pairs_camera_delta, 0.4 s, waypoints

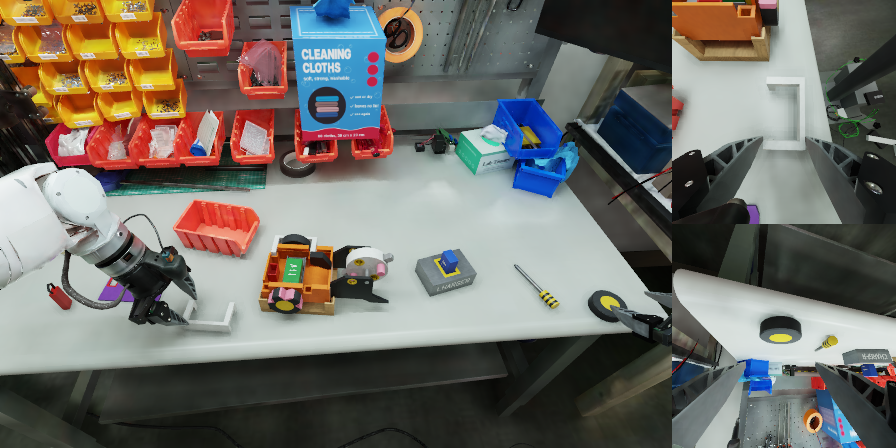R 551 139 675, -27 -18 95, -94 24 -22, 83. L -283 161 698, 35 67 66, -7 72 -69, 48. Camera 658, 0 -69 -73

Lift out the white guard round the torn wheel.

R: position x=-1 y=+1 z=+1 rotation rx=+0.1 ry=+0.1 rz=-0.8 grip=+1 | L: position x=-2 y=+6 z=+6 rotation rx=+0.1 ry=-0.1 rz=+0.0 grip=-43
